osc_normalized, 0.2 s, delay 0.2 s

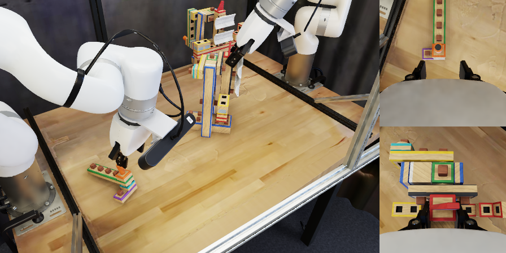R -56 -99 256, 35 37 -86, 72 -70 -1, 31. L -137 297 141, 24 10 -97, 40 -92 1, 56. Camera -679 499 700, 63 -45 -64, -58 -82 0

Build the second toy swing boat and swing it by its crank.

[0.000, 0.000, 0.000, 0.000, 0.000, 0.000, 1.00, 0.005, 0.006, -0.011, 0.003, -0.002, 0.000, -0.29]
